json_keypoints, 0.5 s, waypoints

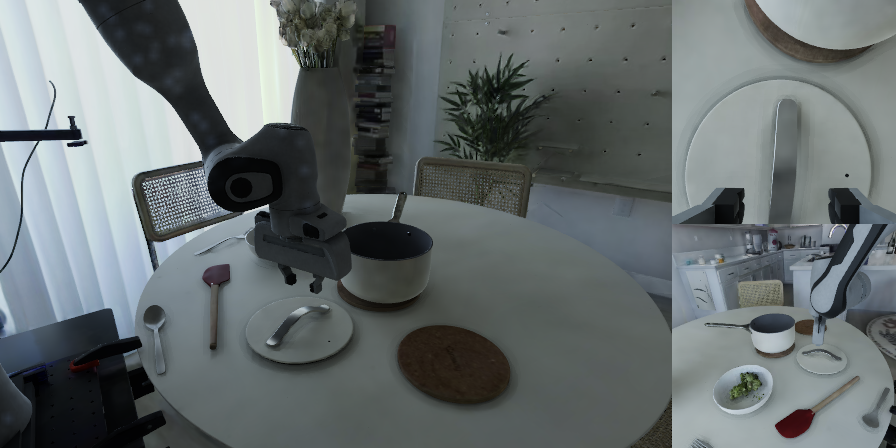R 500 -23 97, 3 -4 -100, 35 -94 5, 47. Camera 189 -600 484, 51 77 -38, 83 -56 -1
{"arm": {"points": [496.2, -18.0, 217.2, 488.4, 7.9, 95.7, 511.7, -54.4, 99.2]}}

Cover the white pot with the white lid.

{"arm": {"points": [488.3, -27.4, 210.7, 476.2, 5.8, 90.8, 498.7, -60.6, 90.6]}}
